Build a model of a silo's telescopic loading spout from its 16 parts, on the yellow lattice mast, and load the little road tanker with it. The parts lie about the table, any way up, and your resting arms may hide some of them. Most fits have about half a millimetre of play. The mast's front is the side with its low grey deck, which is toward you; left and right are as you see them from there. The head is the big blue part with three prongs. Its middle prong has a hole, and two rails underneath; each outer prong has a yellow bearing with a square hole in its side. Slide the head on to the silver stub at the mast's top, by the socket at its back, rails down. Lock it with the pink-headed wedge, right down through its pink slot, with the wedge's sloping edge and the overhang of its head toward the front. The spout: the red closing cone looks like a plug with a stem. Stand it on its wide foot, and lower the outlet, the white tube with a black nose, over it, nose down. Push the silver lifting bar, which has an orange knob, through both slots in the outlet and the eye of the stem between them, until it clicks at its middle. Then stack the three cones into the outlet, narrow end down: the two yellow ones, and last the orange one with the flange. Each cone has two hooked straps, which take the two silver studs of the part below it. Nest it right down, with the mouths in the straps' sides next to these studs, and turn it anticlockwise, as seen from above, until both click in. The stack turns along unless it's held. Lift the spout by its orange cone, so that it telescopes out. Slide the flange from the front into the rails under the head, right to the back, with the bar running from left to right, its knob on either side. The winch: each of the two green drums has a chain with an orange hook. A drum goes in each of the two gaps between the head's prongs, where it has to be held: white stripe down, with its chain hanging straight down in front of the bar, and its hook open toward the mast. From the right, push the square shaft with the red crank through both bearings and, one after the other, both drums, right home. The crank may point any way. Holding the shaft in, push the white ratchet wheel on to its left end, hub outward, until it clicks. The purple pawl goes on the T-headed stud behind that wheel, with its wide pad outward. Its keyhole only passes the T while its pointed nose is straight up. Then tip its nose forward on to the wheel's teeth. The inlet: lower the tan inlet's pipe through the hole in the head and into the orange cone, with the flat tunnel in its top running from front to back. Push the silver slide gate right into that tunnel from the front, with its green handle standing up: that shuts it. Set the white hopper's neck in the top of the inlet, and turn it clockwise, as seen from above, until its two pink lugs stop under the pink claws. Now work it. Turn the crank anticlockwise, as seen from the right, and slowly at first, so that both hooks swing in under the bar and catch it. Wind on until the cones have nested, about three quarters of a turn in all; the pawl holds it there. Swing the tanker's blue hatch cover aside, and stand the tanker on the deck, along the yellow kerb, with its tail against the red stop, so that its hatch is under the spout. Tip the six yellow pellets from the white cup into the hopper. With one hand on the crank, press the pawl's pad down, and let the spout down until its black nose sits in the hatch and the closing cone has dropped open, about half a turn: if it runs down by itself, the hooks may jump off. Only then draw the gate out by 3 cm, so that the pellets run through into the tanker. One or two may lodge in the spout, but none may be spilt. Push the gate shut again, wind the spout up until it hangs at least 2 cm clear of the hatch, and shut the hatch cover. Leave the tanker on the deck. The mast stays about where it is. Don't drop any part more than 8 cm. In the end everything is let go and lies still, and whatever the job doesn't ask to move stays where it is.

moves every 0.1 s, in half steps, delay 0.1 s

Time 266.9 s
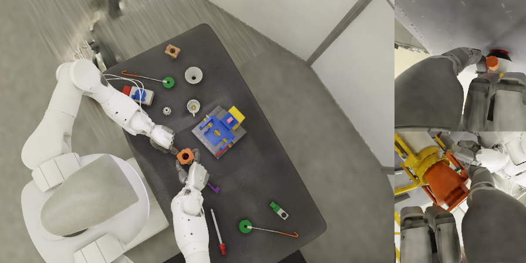C582 R486797263462575554415494448067e501723153 L469822271527585455595470500000e393732332

R499508502
R499506502e503496509
R500506500e502494508
R500506500
